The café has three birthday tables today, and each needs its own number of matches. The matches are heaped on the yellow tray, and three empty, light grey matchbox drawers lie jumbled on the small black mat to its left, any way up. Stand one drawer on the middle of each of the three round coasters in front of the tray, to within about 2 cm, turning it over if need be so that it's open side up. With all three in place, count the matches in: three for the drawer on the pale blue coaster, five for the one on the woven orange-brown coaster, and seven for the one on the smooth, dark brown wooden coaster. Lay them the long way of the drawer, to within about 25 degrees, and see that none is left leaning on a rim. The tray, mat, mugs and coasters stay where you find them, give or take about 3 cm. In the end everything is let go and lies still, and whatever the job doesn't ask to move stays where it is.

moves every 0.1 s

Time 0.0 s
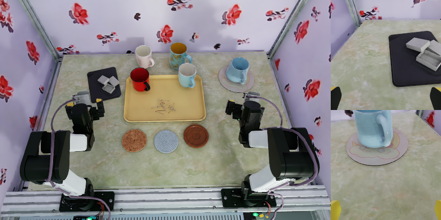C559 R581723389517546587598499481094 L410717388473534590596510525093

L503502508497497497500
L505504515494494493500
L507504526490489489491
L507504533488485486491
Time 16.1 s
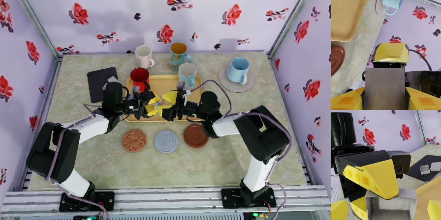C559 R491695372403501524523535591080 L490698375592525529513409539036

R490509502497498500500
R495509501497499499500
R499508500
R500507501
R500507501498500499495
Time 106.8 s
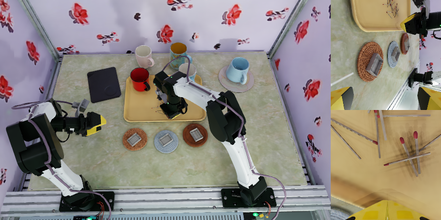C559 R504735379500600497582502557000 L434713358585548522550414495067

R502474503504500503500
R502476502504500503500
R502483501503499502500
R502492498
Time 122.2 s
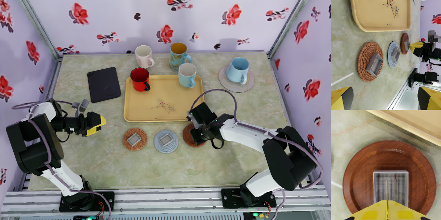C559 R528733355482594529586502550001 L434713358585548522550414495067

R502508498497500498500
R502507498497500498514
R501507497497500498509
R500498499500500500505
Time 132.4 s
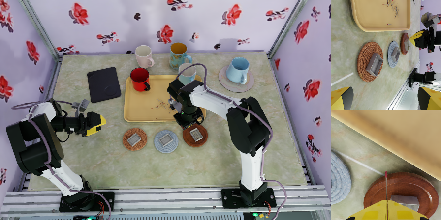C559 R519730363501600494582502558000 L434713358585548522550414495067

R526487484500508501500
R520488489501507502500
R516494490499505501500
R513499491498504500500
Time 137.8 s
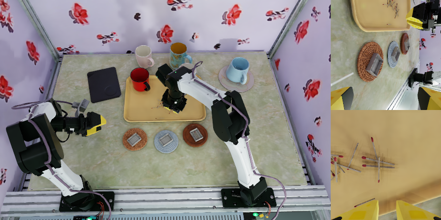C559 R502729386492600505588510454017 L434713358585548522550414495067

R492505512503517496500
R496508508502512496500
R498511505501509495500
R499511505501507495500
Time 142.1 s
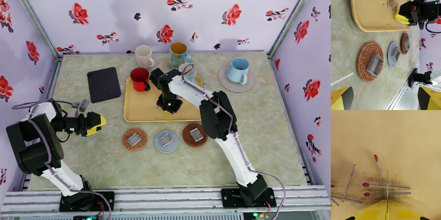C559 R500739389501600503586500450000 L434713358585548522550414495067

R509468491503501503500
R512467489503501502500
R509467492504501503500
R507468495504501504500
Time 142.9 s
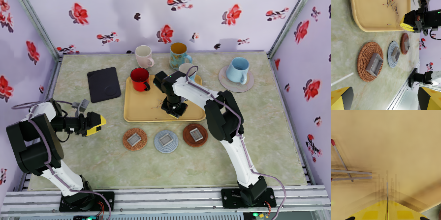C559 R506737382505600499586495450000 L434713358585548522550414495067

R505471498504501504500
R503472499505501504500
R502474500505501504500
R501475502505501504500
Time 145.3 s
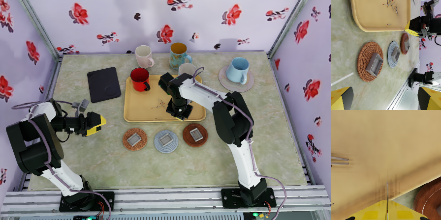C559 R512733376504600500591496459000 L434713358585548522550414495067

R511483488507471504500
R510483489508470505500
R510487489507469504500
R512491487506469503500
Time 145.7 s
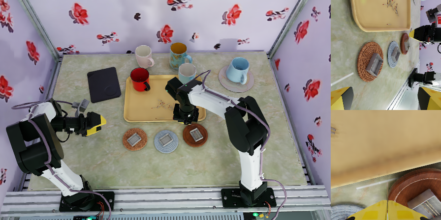C559 R516730370501600504598500481000 L434713358585548522550414495067

R511492488506469503500
R512491488506469504500
R512490489506468504500
R511490488506468504500
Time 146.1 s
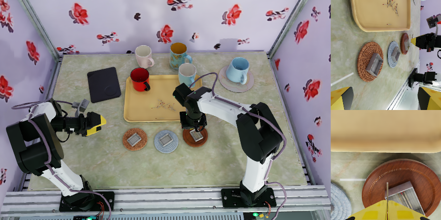C559 R522730363499600506600500509000 L434713358585548522550414495067

R510491487506469504500
R508493488505470505500
R504493492504476505500
R501498496502482504500
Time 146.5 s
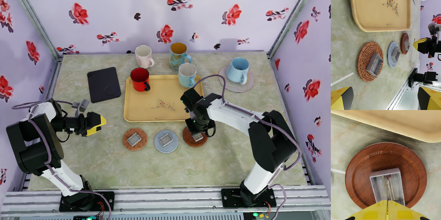C559 R528729358497600509593500537000 L434713358585548522550414495067

R497501497500487503500
R497504496499490503500
R497505496498492503500
R498506495498493503500
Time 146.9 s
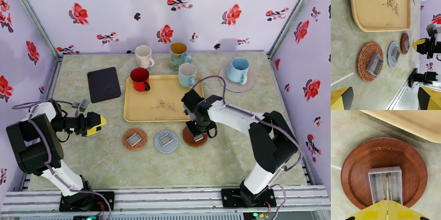C559 R529730356497600508589499545000 L434713358585548522550414495067

R498506496497494503500
R498507495497494503500
R497505496497495503500
R496504496497496503500
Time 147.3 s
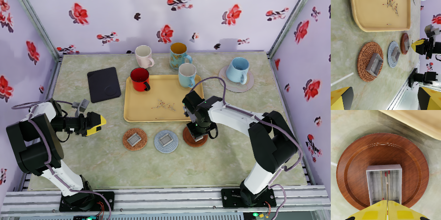C559 R529731356498600507588499548000 L434713358585548522550414495067

R495503498498497503500
R495503498498498503500
R495503498498498503500
R495503498498498503500
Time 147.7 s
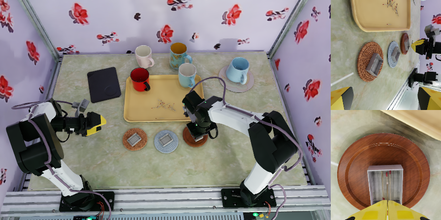C559 R529731356497600507587499548000 L434713358585548522550414495067

R496503498498499503500
R498503498
R499502499
hold
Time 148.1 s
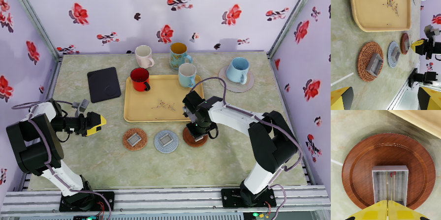C559 R528732355495600506587502549000 L434713358585548522550414495067

hold
hold
hold
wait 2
R500504500499500499500
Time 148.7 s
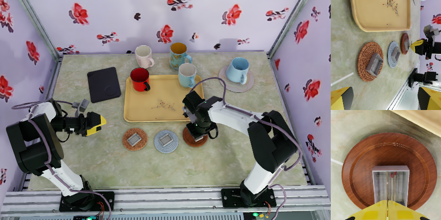C559 R528732355495600505587502549000 L434713358585548522550414495067

R501508500498500498500
R501509498497499498500
R501508496497499498500
R500503497
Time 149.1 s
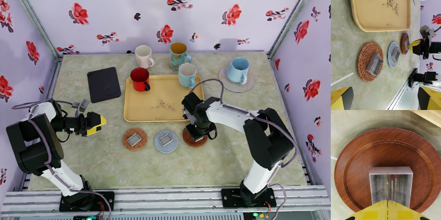C559 R529735354497600502587502550000 L434713358585548522550414495067

R500501498
R500500498
R500500498
R500500498500499500514
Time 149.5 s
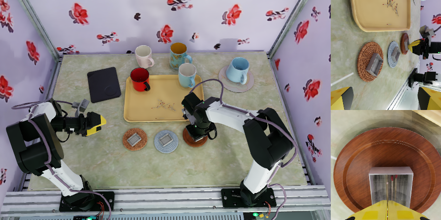C559 R529735354497600502587502550002 L434713358585548522550414495067

R500500498500499499509
R498490500503500502506
R497481503506500504500
R488477515509497506500
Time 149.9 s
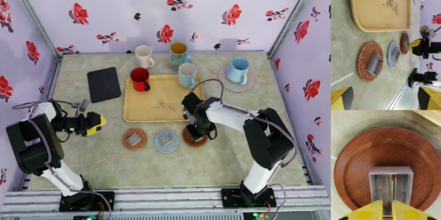C559 R529735354497600502587502550009 L434713358585548522550414495067

R478475526511494508500
R477477528511494508500
R470480537512492508500
R468487540510491507500
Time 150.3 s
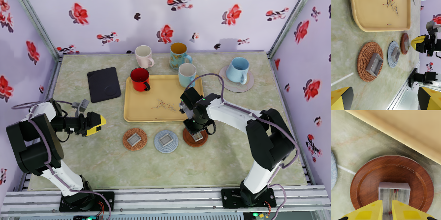C559 R524730361491599510583503555009 L434713358585548522550414495067

R465492544509490507500
R473493534508492506500
R472491534508492506500
R470490537509491506500
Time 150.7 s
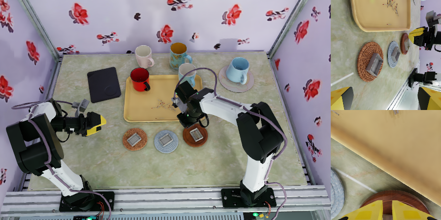C559 R517731370486598513579503562009 L434713358585548522550414495067

R464490545510490507500
R472491535508492506500
R472491534508491506505
R471490536508490507505
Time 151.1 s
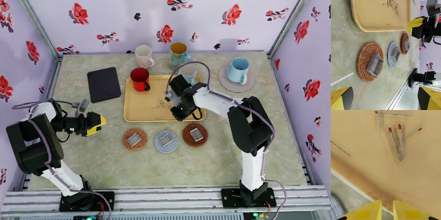C559 R509731379481597516573502569012 L434713358585548522550414495067

R465490543510489507500
R473491535508492506500
R473491535508492506500
R473490535508492507500
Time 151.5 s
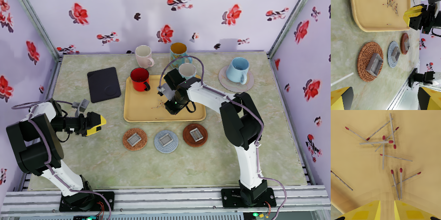C559 R502732386477595519567501574013 L434713358585548522550414495067

R471490538508492507500
R475491534508492506500
R481491525506494505500
R485495520505495504500
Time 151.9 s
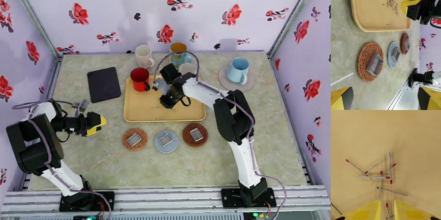C559 R496732394472593522561500579013 L434713358585548522550414495067

R486498518504496504500
R487501518503497503500
R488501517503497503500
R489499516503498503500
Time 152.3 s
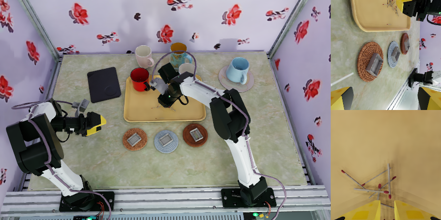C559 R493735397471593521558500581014 L434713358585548522550414495067

R490497514503498503500
R490496515503498503500
R490497515503498503500
R491497513502498503500
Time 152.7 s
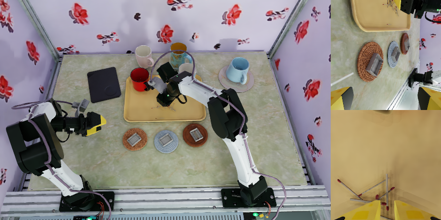C559 R492736400469593521557500582014 L434713358585548522550414495067

R493496510502499503500
R495495508502500502500
R495493507
R496493507502500502500
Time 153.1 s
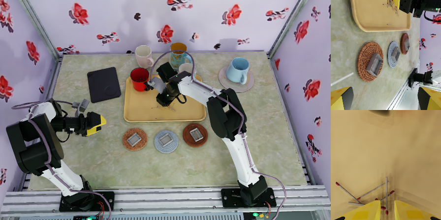C559 R491736400469593521556500583014 L434713358585548522550414495067

R496493507502500502500
R496495506
R498497504
hold
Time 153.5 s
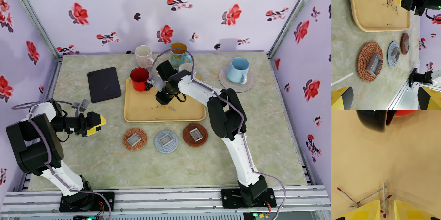C559 R490734402468592523556499583014 L434713358585548522550414495067

hold
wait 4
R501503499
R502506497499499499500
R502510497
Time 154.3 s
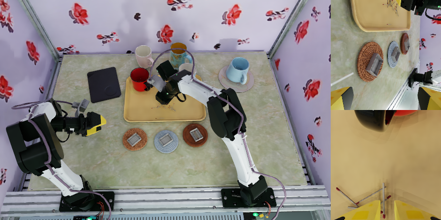C559 R490735402468592522556500583014 L434713358585548522550414495067

R503514496498499498500
R503518496497499498500
R503520495496500497500
R503515496497500498500
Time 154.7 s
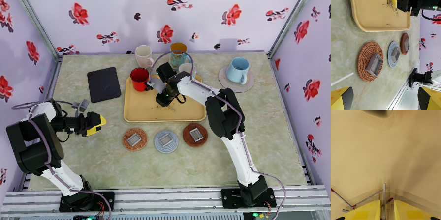C559 R491738401469593520555500583014 L434713358585548522550414495067

R502508497
R502507497
R502507497
R502507497
R502507497
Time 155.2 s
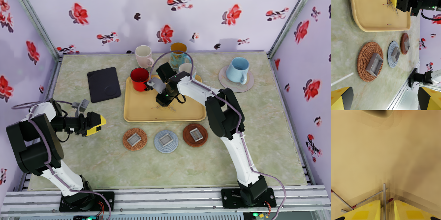C559 R491739401469593520555501583014 L434713358585548522550414495067

R502506497499500499486
R502506497499500499486
R503505498
R503504499
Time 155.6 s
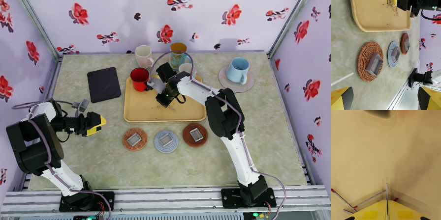C559 R490739401468593520555501584001 L434713358585548522550414495067

R503499499501500499500
R502493500502501500500
R501485501503501501500
R501477503504501502500
R507470503506500502500
R514464504507500502500
R513464504506500502500
R509465505506501502500
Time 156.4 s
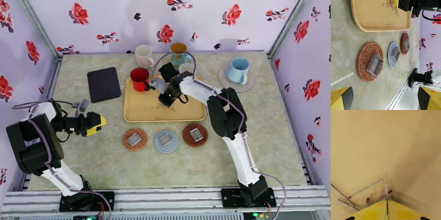C559 R494738401469593520555501583001 L434713358585548522550414495067

R503465505506500503500
R499465502506500503500
R498465502506500503500
R499465502506500503500
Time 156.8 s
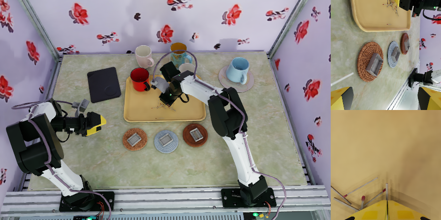C559 R494737402469593521555500583001 L434713358585548522550414495067

R499467502506500502500
R499474501505500502500
R500486500
R501498499
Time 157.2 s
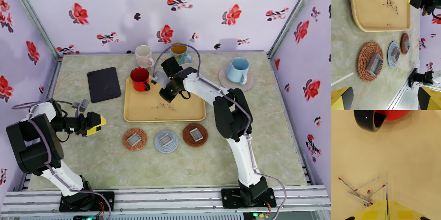C559 R494728402466590525555498583001 L434713358585548522550414495067

R501505500
R501504500
R501503501
R500503501
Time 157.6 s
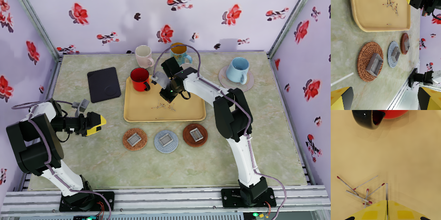C559 R494729402466591525556497583001 L434713358585548522550414495067

R500503500
R499503500
R499503500
R500503501
R500503501
R506502492500502501500
R511502484501504502500
R519497474503508504500
R518481476508511507500
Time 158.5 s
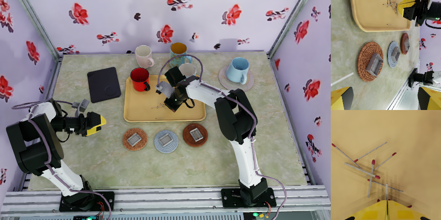C559 R500737394471594520557500582001 L434713358585548522550414495067

R516470480512513510500
R504469496512510511500
R504475495511511510500
R508482490510512510500
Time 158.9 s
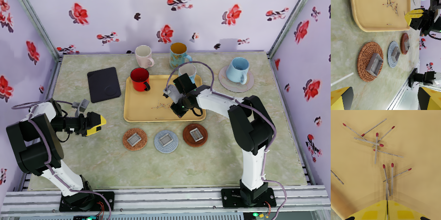C559 R507732385468590529565498576001 L434713358585548522550414495068

R517486477508513509500
R509482487508511509500
R507478491510511510500
R509480489510512510500
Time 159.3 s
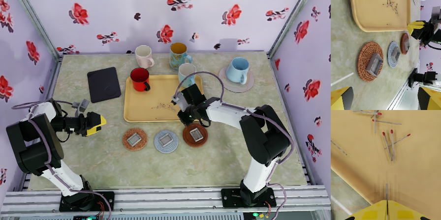C559 R513732377468588534571498571001 L434713358585548522550414495068

R517484477509513509500
R509483487508511508500
R509482489508511509500
R510483489509512509500
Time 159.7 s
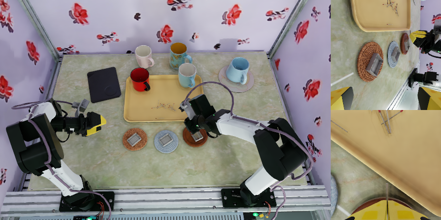C559 R521730368468585541577498563001 L434713358585548522550414495068

R515487482507512509500
R512486485507511508500
R507490493506509507500
R504495496504508505500
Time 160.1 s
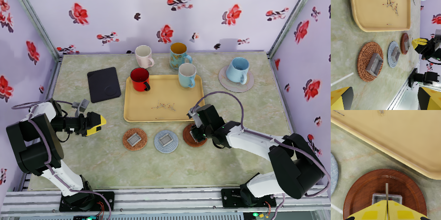C559 R527730360469583546582499557001 L434713358585548522550414495068

R503498498503507504500
R501498499502506504500
R500496500503505504500
R499494501503505504500
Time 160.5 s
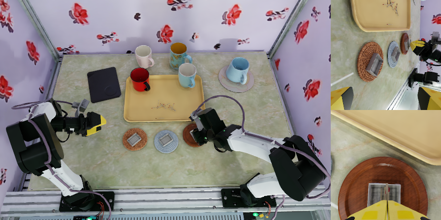C559 R529732358471584545584499554001 L434713358585548522550414495068

R499495500503504504500
R499495500503504503500
R499495500503504503500
R498494503503504503500
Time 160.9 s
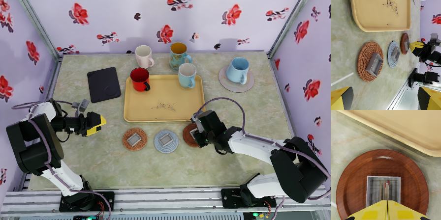C559 R530733356472585545585499553001 L434713358585548522550414495068

R497492504504503504500
R497492505504503504500
R496492505504503504500
R496491506504503504500
